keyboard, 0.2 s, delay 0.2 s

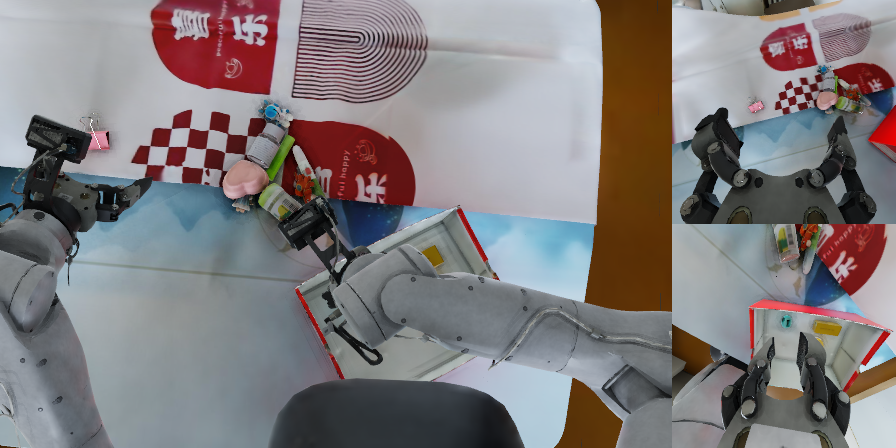R 19 1118 146, -16 96 21, 81 1 59, 31. L -308 1063 289, 25 61 75, 94 2 -33, 121. Camera 1287, 0 98 19, 100 0 0

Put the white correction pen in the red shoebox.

R> a10 f30 w36 k3 e3 l2 x1
